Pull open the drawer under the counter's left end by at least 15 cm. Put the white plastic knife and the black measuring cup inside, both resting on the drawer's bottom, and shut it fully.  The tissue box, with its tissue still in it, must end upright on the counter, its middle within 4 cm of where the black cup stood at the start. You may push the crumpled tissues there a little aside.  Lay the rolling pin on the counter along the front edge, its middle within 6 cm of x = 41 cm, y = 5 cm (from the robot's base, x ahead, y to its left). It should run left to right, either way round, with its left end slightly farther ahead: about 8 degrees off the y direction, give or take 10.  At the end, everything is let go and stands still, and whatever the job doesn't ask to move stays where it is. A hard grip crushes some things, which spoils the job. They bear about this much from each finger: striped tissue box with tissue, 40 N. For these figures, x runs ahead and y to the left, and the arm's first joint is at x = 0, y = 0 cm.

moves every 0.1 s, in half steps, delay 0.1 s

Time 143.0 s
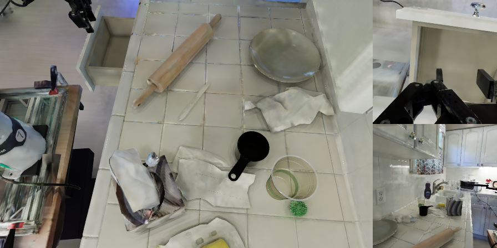C563 R423638411510599501492500600050e359514325

R551468443495480512500
R542470453497484511500
R546470454497484511500
R550470452497482511500
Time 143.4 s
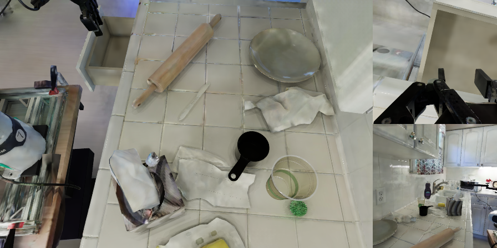C563 R431636405507600501483500599046e359514323

R559468447497480511500
R548472455497484509500
R552474452497484509494
R553476449496480508494
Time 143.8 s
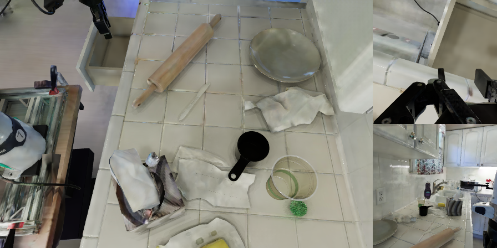C563 R440632397504600501473500596044e361514322

R563478442496478508500
R552482452496482508500
R557486448494482506500
R560488445494480506500
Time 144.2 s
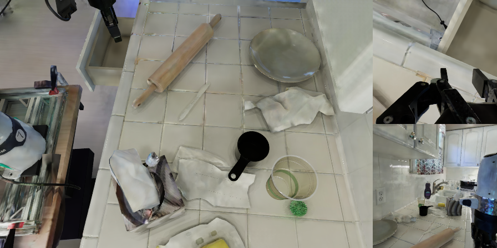C563 R448630391502600503464498593039e362514321

R568490438493478504500
R559492447493482504500
R560492445493482504500
R561492442495480504500
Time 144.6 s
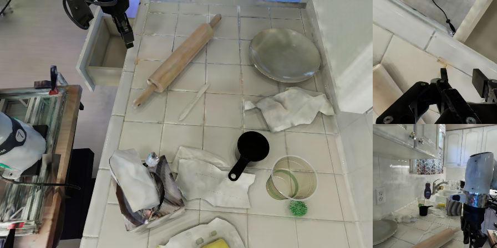C563 R457628384502600502455499589039e365514321

R568490436496476506500
R558492445496482506500
R560492445494480506500
R564492444493480504500
